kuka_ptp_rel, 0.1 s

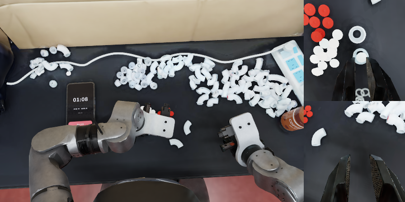R joints 24 -64 -10 -45 72 46 -15, 194 -191 70, 59 22 -78, 34 -94 -1, 23. L joints -59 31 -68 -20 11 72 -69, 206 11 25, -6 -21 -98, -98 20 2, 12. Camera 107 -3 766, 24 0 -97, -3 -100 -1

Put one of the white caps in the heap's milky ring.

R: GRIP(22.1)
L: PTP_REL {A1 -0.15, A2 0.01, A3 0.03, A4 0.04, A5 -0.13, A6 0.06, A7 -0.26}
L: GRIP(22.0)
